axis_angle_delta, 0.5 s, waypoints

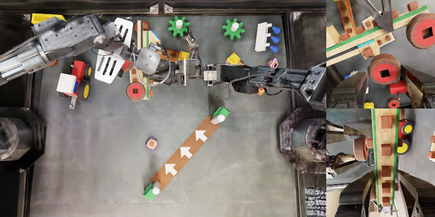R 177 39 128, -2 100 -8, -1 -8 -100, 31. L 205 103 170, 0 -10 -100, -94 33 -3, 51. Camera -6 -8 861, 12 1 -99, 0 -100 -1

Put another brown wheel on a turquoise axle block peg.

right position: 0.0 0.0 0.0; rotation: 0.77 0.41 -0.49 0.1; gripper: 0.0
left position: 1.7 -2.3 0.4; rotation: -0.16 0.08 0.98 5.4; gripper: 1.0
